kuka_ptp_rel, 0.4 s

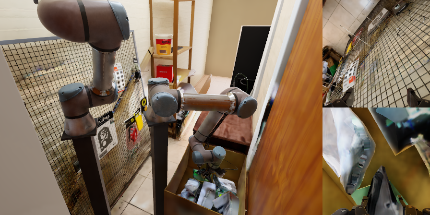R joints -187 -187 -110 24 105 -113, -104 -542 -291, 27 1 -96, -28 96 -7, 50. L joints -75 -53 -112 -76 83 14, 372 140 625, 50 0 -87, 0 100 0, 87. Camera -841 14 720, 85 -25 -46, -28 -96 0

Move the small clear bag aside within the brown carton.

R: PTP_REL {A1 -0.17, A2 0.14, A3 -0.13, A4 -0.05, A5 0.13, A6 0.08}
R: GRIP(10.1)
L: GRIP(87.6)
